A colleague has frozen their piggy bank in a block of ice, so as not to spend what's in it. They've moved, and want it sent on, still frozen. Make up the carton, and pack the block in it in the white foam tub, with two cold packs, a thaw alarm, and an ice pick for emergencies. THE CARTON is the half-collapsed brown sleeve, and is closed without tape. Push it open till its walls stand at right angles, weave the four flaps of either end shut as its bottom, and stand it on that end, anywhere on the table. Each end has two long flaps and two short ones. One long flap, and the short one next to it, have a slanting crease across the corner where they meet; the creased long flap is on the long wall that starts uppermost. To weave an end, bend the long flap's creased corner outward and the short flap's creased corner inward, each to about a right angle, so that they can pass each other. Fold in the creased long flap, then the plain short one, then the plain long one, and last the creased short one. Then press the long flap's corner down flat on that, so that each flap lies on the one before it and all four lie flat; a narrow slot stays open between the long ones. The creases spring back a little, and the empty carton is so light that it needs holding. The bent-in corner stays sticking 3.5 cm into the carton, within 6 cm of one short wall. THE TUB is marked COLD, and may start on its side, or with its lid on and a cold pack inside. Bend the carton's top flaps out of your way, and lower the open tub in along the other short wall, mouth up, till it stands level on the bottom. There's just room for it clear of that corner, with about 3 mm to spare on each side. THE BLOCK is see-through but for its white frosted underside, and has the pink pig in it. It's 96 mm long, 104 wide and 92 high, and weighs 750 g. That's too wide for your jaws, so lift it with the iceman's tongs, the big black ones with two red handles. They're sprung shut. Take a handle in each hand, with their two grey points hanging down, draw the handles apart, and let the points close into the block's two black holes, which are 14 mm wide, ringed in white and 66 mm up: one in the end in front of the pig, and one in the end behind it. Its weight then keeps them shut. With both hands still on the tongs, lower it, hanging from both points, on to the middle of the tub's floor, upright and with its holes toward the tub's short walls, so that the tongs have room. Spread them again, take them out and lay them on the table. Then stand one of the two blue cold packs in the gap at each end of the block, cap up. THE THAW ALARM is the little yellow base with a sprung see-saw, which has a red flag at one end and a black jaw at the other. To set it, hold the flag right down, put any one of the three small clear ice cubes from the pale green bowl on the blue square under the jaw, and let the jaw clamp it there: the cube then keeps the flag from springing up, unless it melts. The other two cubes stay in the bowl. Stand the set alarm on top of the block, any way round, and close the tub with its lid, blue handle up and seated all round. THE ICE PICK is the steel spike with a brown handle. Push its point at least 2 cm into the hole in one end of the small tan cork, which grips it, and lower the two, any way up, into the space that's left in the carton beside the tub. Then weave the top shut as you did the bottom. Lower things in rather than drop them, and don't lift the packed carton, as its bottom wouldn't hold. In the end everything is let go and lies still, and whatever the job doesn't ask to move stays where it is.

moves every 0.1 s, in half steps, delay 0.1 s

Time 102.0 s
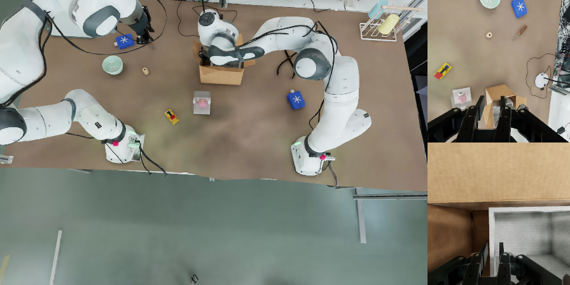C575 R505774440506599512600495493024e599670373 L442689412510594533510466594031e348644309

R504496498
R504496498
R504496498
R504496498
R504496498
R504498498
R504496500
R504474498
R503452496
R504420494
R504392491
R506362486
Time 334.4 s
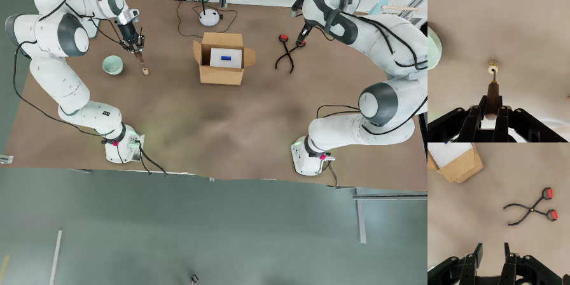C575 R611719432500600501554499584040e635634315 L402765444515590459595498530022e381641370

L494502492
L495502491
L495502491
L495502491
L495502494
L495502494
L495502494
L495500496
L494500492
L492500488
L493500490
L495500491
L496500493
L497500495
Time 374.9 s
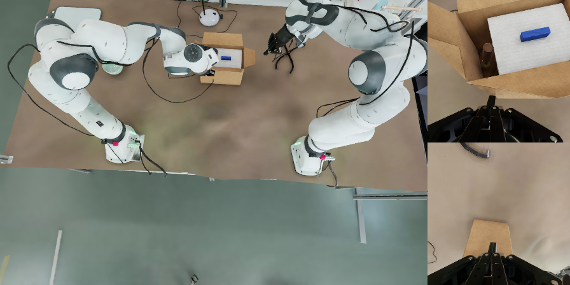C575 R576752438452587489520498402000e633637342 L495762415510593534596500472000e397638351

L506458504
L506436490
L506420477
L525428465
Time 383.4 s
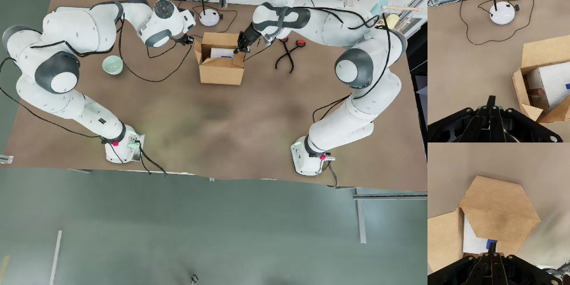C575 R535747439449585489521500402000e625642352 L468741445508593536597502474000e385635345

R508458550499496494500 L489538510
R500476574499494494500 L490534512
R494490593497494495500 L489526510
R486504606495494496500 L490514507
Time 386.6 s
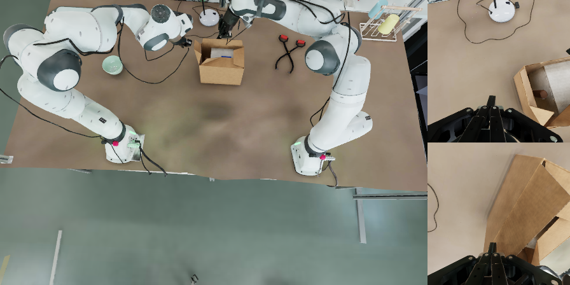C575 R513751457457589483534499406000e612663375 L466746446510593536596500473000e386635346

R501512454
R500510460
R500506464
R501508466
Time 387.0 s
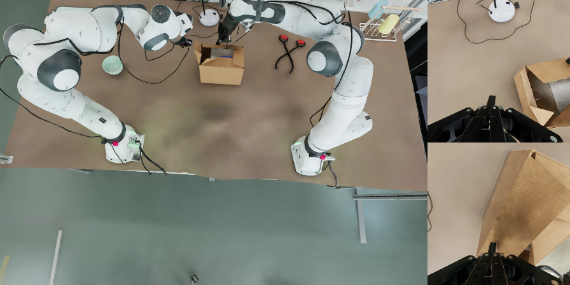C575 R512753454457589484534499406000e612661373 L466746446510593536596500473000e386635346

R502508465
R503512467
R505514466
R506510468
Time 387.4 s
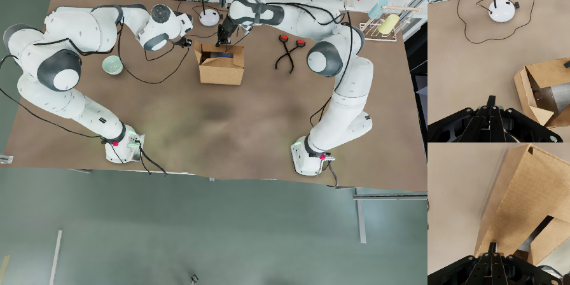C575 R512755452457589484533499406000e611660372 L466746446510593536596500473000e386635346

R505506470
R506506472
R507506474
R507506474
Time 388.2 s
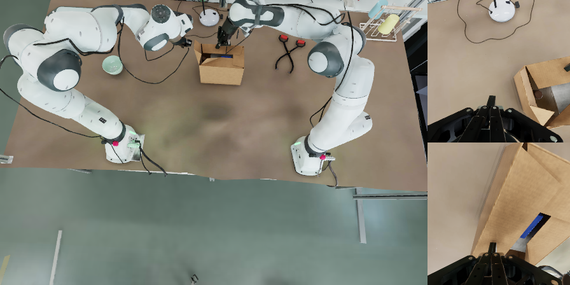C575 R512756450456588483534499406000e612659371 L466746446510593536596500473000e386635346

R506502486
R506502486
R506502486
R506502486
R507502487
R507502487
R505500493
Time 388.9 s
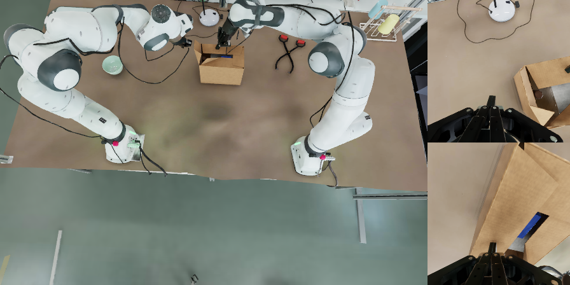C575 R512756449456588483534499406000e612659371 L466746446510593536596500473000e386635346

R504500495
R505500497
R504500498
R504500498
R510480502
R515460503
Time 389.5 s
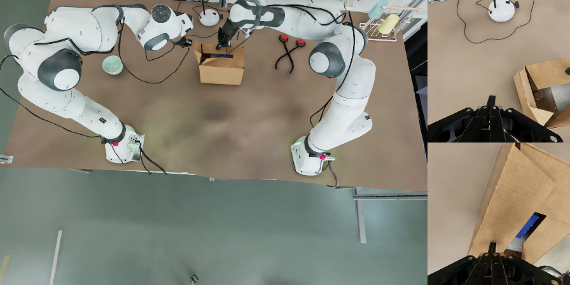C575 R512756449456588483534499406000e612658370 L466746446510593536596500473000e386635346

R531436504500500500540 L509510504
R549414504500500500540 L517522512
R551418503498500501540 L521526514
R571430498498500501540 L531524518
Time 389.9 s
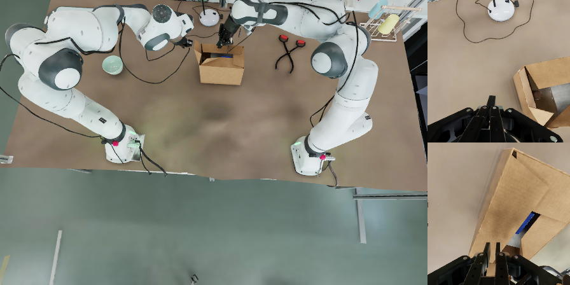C575 R516748450456588484534500406026e614655368 L467748446510593535596500473000e387635348

R584446493498500501540 L541518519
R593458489497500499540 L547510521
R601462487497500499537 L552500518
R602460484498500501525 L556492517
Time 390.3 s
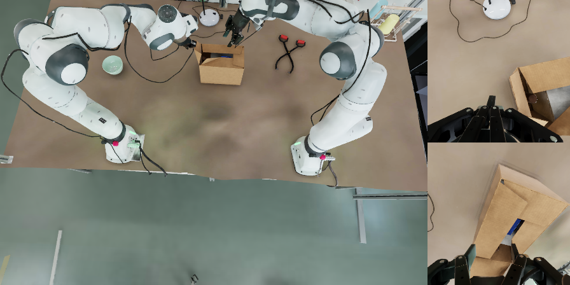C575 R527743449456588484534499406075e619650363 L473750448511593534596499472000e390637352

R604458483498500501513 L557488516
R575464484 L541488515505498502500
R575464484 L541490510505496502500
R577462483 L541492506505496502500
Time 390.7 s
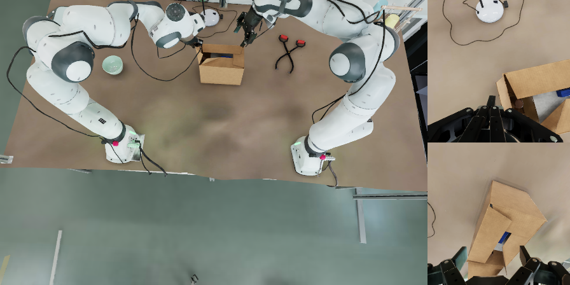C575 R540739448456588484533499406088e624645358 L481749448511593534596499472000e393638356

R584462484 L546490501505498502500
R583462487 L559500510
R577462488 L572512522
R551470490 L567526531
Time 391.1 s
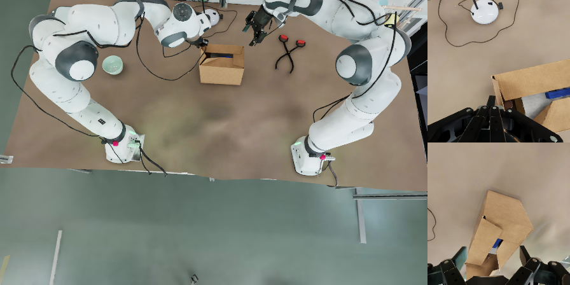C575 R551736447456588483533499406088e627642353 L489748447511593534596499472000e397640359

R527476491 L559540533
R510482493 L544544529
R502484495 L532542524
R502486499 L520526521504496500500
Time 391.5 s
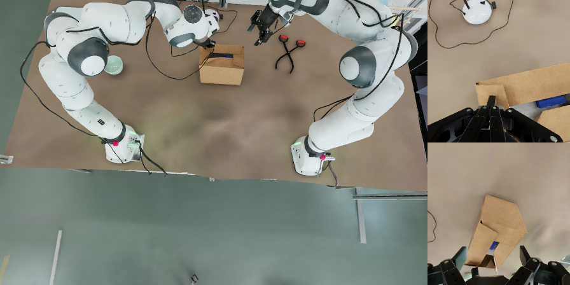C575 R555734446456588483533499406088e629641350 L496754450510594533596500472000e402643364

R503490501 L511512517506496499500
R502492504 L505502515506498499500
R502494504 L500498513506498499500
R501496502 L497476504507498501500
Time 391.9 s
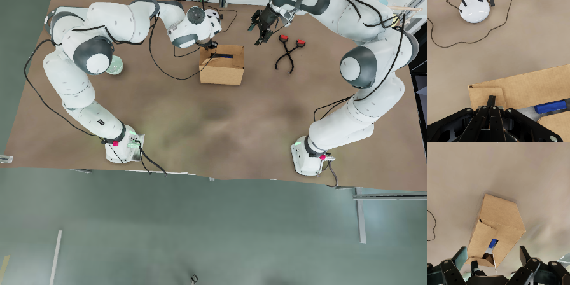C575 R555734446456588483534499406088e629641350 L498756450510594533596499472000e403644366

R499496503 L495456496507498501500
R500496504 L491430482507498501500
R502496504 L485408470506498499500
R500496504 L478400462
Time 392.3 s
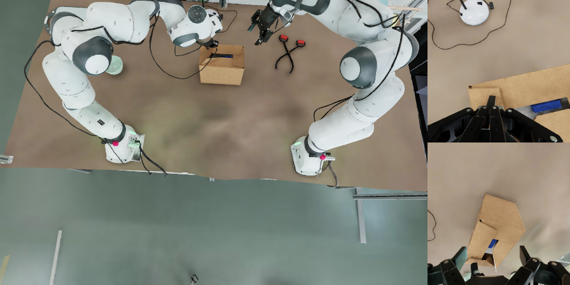C575 R555734445456588483534499406088e629641350 L499750449510593534596499472000e402643364

R500496504 L480414438
R500496504 L479438419
R500496504 L478464417
R500496504 L481484409
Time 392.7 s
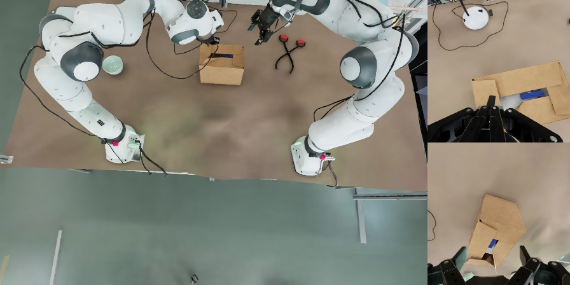C575 R555734446456588483534499406088e629641350 L500739441511593535596499472000e399640357

R499496503 L481492404
R499496503 L482496399
R499496503 L481494418
R497496504 L479492419504494500500
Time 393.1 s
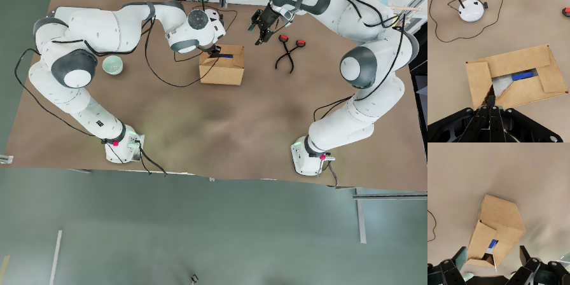C575 R555734446456588483533498406088e629641350 L502739428511593534596499471000e396638351

R496496502 L480490416504494500500
R496496502 L479492432504494500500
R496498502 L477504455504496500500
R496498502 L477516480504496500500
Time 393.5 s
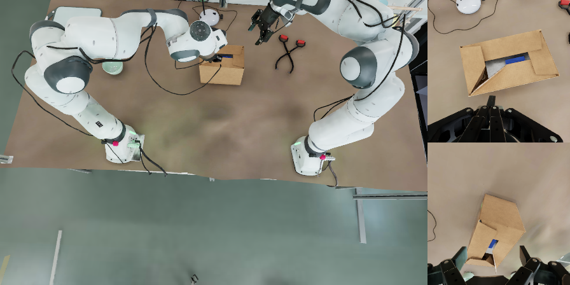C575 R555733446456588483533498406088e629641350 L503739417510593534596500471000e395637348

R496498502 L477542507504496500500
R496498502 L483566524505496497500
R496498502 L491566531507496496500
R496498502 L490558546505498497500
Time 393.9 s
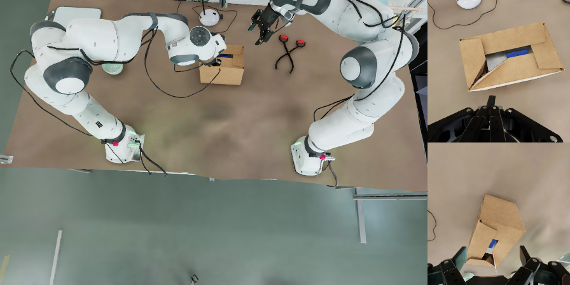C575 R555733446456588483533499406088e629641350 L501746417509594534596501472000e396637349

R496498502 L485542555505498497500
L477520570507498496500
L470504583507500496500
L473498583507502496500
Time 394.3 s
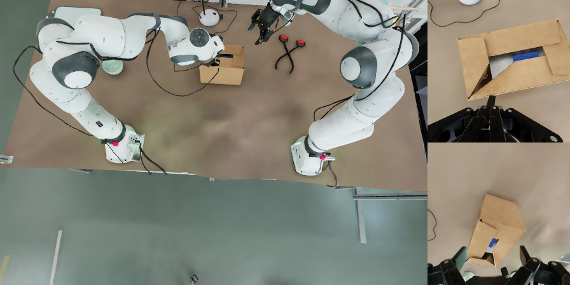C575 R555733446456588483534499406088e629641350 L499752424509594533597500474000e398639353

L480498580508502498500
L492504569505502497500
L504510561505504497500
L507510546506504499500
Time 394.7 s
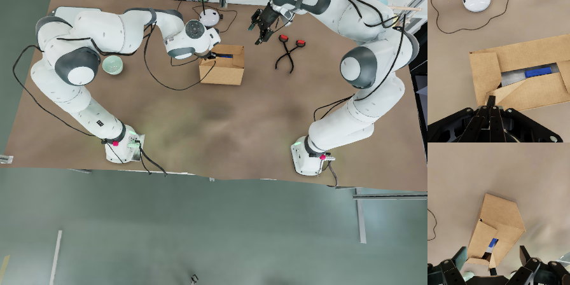C575 R555733446456588483534499406088e629641350 L496752433509594534597500475000e399639356

L509514540506504499500
L507516537506504499500
L505512531506504499500
L503514528506504499500
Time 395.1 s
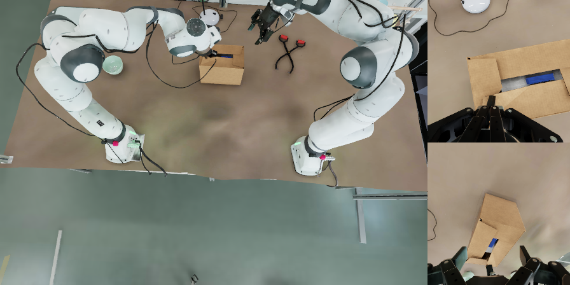C575 R555733446456588483534499406088e629641350 L497754436509594534597500475000e400640358

L501516524506504499500
L499516521506504499500
L498520519506504499500
L498524519505502497500
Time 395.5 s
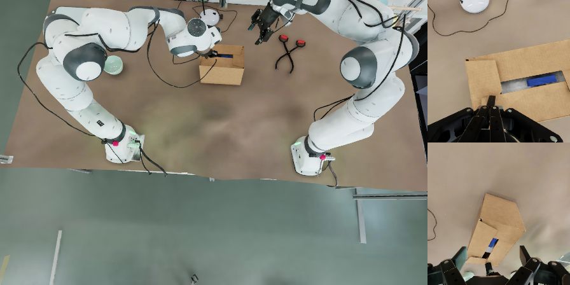C575 R555733446456588483534499406088e629641350 L497755437509594534597500474000e401641359

L499522516505502497500
L498518514505502497500
L496516513
L495516512
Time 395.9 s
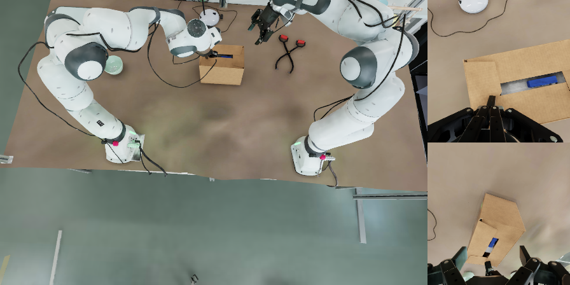C575 R555733446456588483534499406088e629641350 L498756437510594534596500473000e401641360

L495516512
L495516512
L495516512
L493516508
L494516505
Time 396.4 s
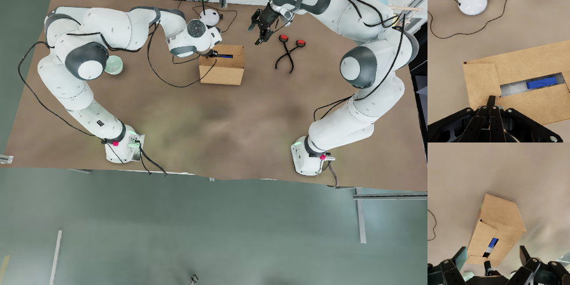C575 R555733446456588483534499406088e629641350 L498756438510593535596500472000e402642360

L494516505
L494516505
L495498503
L496480502
L495448494502498499540
L495416487502498499540
L486378469503498501540
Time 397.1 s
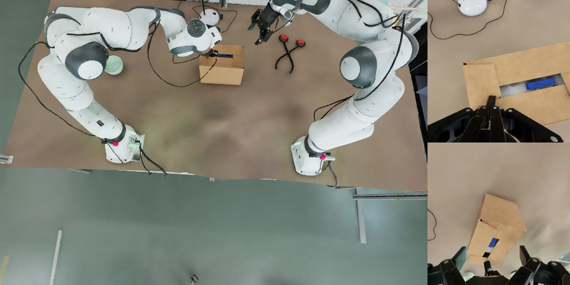C575 R555733446456588483534499406088e629641350 L499754438511593535596499473014e400641358

L480350452503500501540
L472338440503500501540
L466336434503502501540
L466366443503502501539
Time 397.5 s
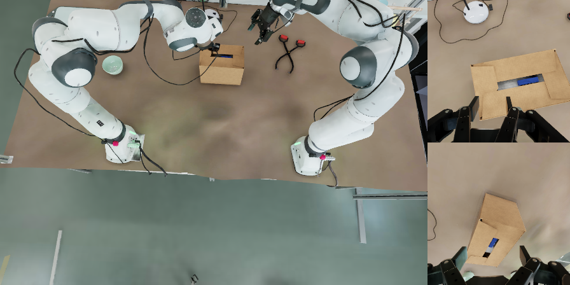C575 R555733446456588483534499406088e629641350 L498734432510593536597499474061e395637350

L469396453501502502527
L477440469501502502515
L484472481
L487490488
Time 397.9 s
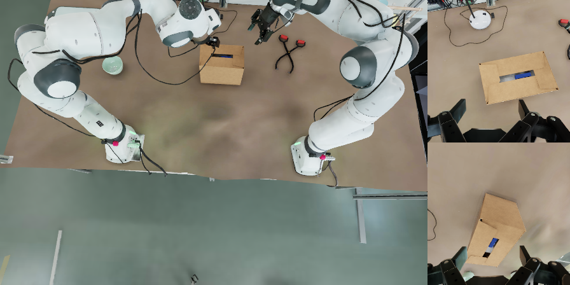C575 R555733446456588483534499406088e629641350 L496721428510592537596500473088e389635343

L489494492
L489494492
L491494491
L491494491
L491494491
L491494491
L491494491
L491494491
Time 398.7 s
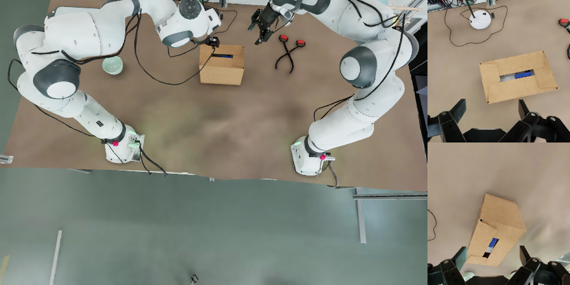C575 R555733446456588483534499406088e629641350 L496722427510593536596500473088e389635343

L490492494
L491492496
L491492496
L491492496
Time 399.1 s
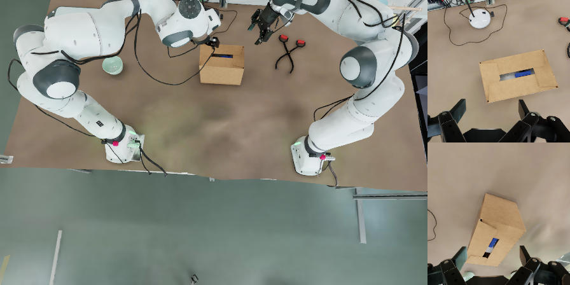C575 R555733446456588483534499406088e629641350 L495721427510593536596500473088e389635342

L491494496
L491494496
L494494496
L494496496
L494498496
L494498496
L494498496
L494498496
L494500496
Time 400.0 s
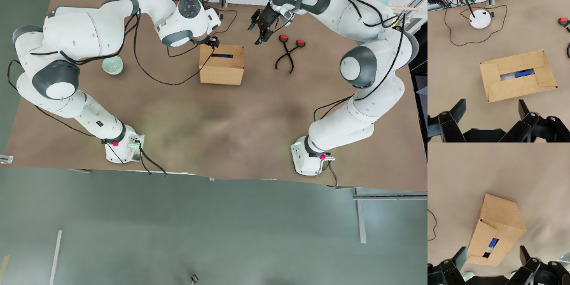C575 R555733446456588483534499406088e629641350 L495721427510593536596500473088e388635342

L495500498
hold
hold
hold
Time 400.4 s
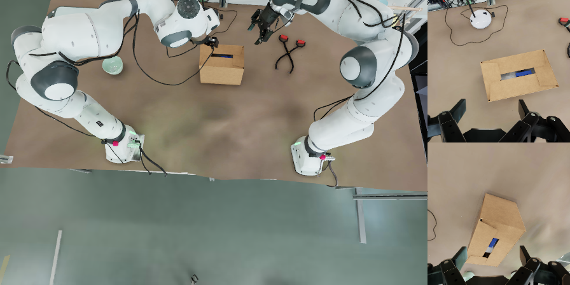C575 R555733446456588483534499406088e629641350 L494721427510593536596500473088e388635341

hold
hold
hold
hold
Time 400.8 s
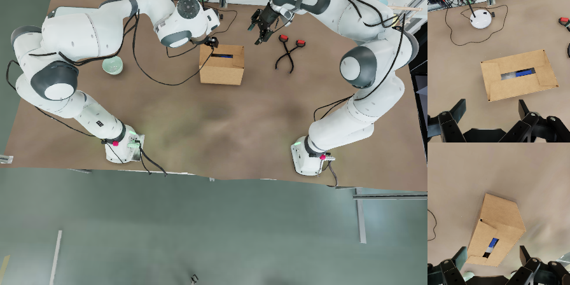C575 R555733446456588483534499406088e629641350 L494721427510593536596500473088e388635341

hold
hold
hold
hold
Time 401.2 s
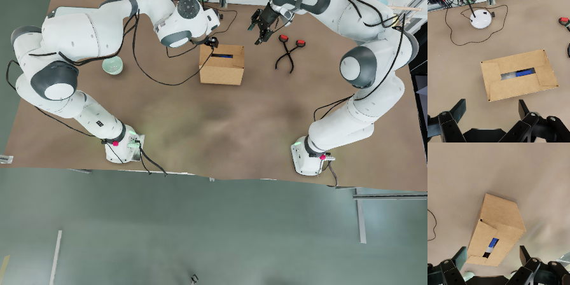C575 R555733446456588483534499406088e629641350 L494721427510593536596500473088e388635341

hold
hold
hold
hold
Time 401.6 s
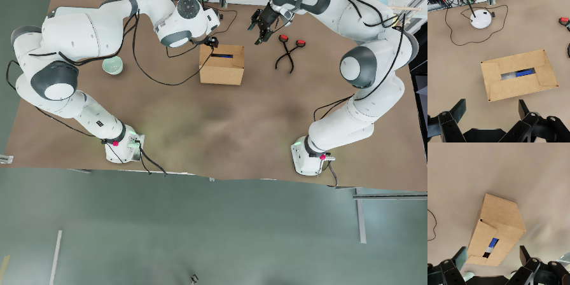C575 R555733446456588483534499406088e629641350 L494721427510593536596500473088e388635341

done
